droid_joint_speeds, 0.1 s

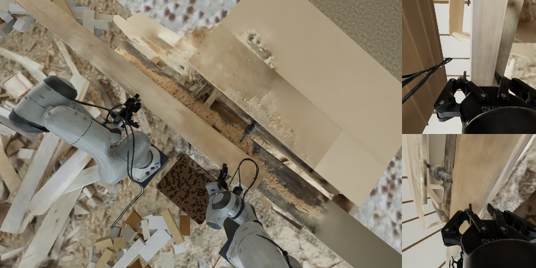R joints 68 9 0 -154 -115 144 68, 234 -7 50, 67 25 -70, -66 -25 -71, 50. L joints 88 44 3 -145 -89 88 100, 255 668 27, 100 0 0, 0 -1 -100, 75. Camera 196 127 1094, 11 9 -99, 63 -78 0

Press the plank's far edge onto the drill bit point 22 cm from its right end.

[-0.03, 0.02, -0.02, 0.03, -0.05, 0.02, 0.00, 0.43, 0.00, 0.01, 0.00, 0.00, 0.00, 0.00, 0.00, 0.15]
